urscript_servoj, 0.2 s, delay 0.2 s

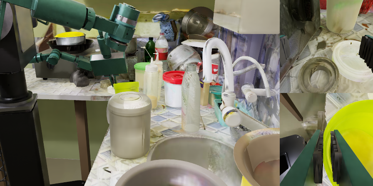R joints -18 94 12 -72 57 71 14, 370 82 147, 22 40 -89, 95 -28 11, 9. L joints 117 98 -91 -122 26 28 -22, 355 468 120, 93 -1 -38, 0 -100 1, 80. Camera 233 -1014 503, 22 91 -35, 97 -23 0
servoj([-0.3087, 1.6391, 0.2041, -1.2500, 0.9914, 1.2405, 0.2521]) # right
rq_move(227) # right
servoj([2.0446, 1.7144, -1.5899, -2.1282, 0.4515, 0.4886, -0.3850]) # left
rq_move(0) # left

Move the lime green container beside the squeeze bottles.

servoj([-0.3434, 1.7809, 0.2874, -0.8658, 1.0923, 0.9683, -0.0258]) # right
rq_move(255) # right
